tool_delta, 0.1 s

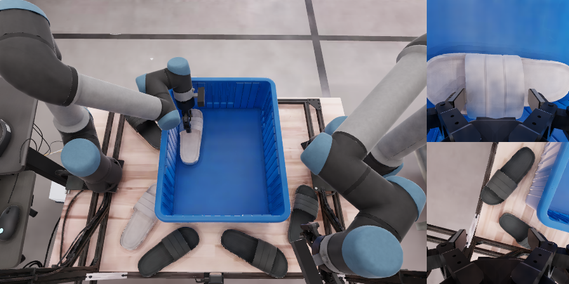R 254 726 11, 0 100 0, -28 0 96, 85. L -101 980 532, 7 95 -29, 1 -29 -96, 85. Camera 1049, 0 91 41, 100 0 0

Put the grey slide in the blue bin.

R500500500500500500500 L501506469500500500501
